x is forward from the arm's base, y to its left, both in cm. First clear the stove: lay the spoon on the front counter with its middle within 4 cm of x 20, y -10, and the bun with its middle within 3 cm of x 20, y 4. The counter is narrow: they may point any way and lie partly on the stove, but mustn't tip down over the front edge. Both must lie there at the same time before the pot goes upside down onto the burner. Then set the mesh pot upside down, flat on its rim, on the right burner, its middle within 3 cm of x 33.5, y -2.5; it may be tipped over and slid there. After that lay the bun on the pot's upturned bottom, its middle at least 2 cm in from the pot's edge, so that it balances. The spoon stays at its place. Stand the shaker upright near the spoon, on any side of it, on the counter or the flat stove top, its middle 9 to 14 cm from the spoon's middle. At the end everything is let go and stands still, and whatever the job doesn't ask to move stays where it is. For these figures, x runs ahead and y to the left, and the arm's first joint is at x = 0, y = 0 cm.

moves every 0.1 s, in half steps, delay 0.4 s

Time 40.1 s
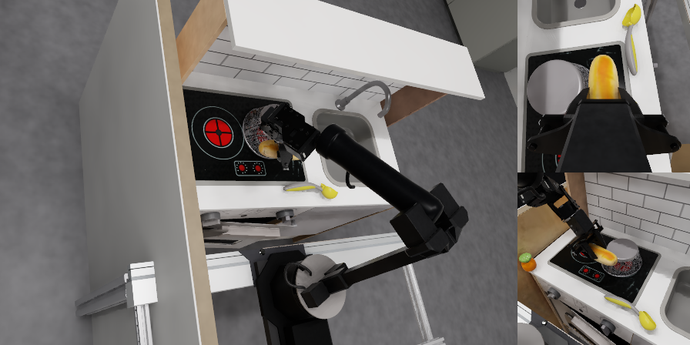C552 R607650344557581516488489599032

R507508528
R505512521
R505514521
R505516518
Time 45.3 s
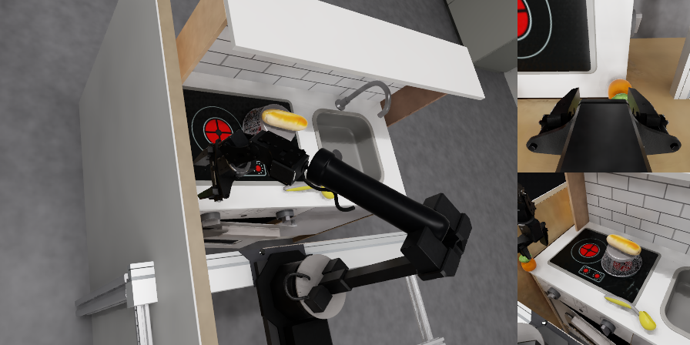C552 R565658317484599498481499598055

R489498482497496506500
R489500482497498506500
R489500479496498507500
R491500481498496509500
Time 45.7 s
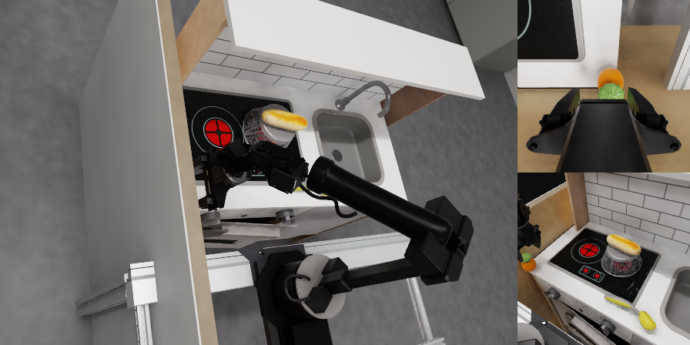C552 R562659313478597496479499598055

R494498486497498506500
R498498490
R498496493
R498496493
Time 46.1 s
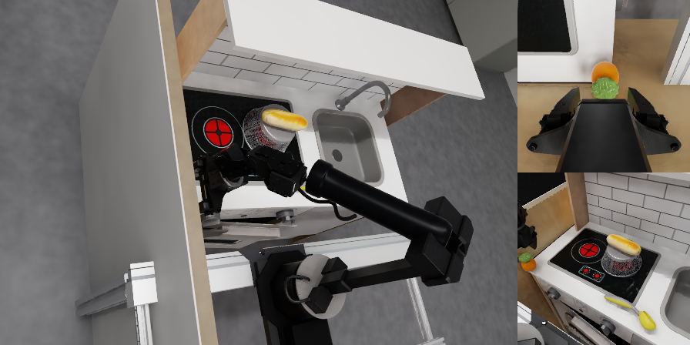C552 R561659311474596495478499598055

R498498493
R498498493
R500498494
R500498497
hold
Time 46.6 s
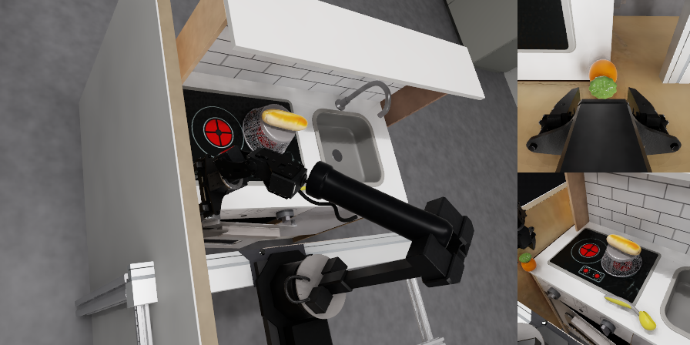C552 R561659310473596494478500598055

hold
hold
R500508497
R500514500
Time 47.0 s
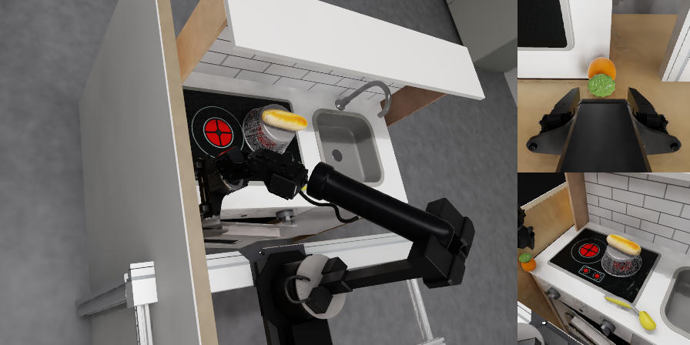C552 R560659310472596494478500598055

R500526500
R500538500
R501546499
R503546500
R501536501
R503526500
